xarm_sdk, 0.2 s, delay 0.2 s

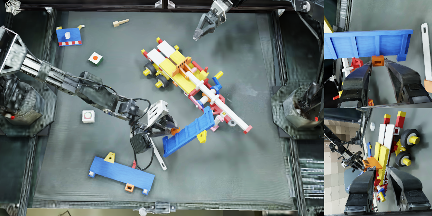R 222 -106 132, -58 73 -35, 34 -16 -92, 18. L -93 -28 106, -17 -77 -62, -30 64 -71, 24. Camera -362 5 993, 35 0 -93, 1 -100 0
right.set_servo_cartesian([221.9, -105.5, 132.2, -110.6, -9.0, 41.9])
right.set_gripper_position(262)
left.set_servo_cartesian([-92.6, -27.8, 106.1, -131.1, -19.9, -175.8])
left.set_gripper_position(339)

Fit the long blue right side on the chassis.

right.set_servo_cartesian([222.0, -105.3, 132.4, -110.7, -9.0, 41.9])
right.set_gripper_position(268)
left.set_servo_cartesian([-68.4, -20.9, 101.4, -122.8, -30.9, -166.4])
left.set_gripper_position(0)
